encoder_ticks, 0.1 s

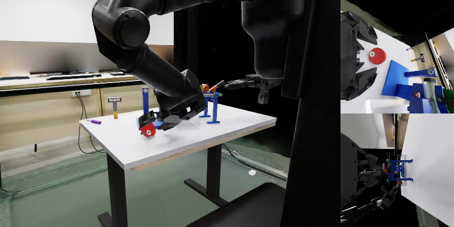R joints 93 -104 -30 -110 135 50 -5, 292 -133 160, 37 91 -17, -93 38 1, 7. L joints -21 73 -86 -131 59 -6 80, 302 299 31, 74 31 -59, 13 -94 -33, 82. Camera -407 690 313, 79 -55 -26, -57 -82 0
3105,867,1710,793,3588,2620,1987,7,1804,2875,1065,558,2723,1985,2957,82

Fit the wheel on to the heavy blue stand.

3105,867,1710,793,3588,2620,1987,7,1834,2872,1104,567,2723,1992,2943,82
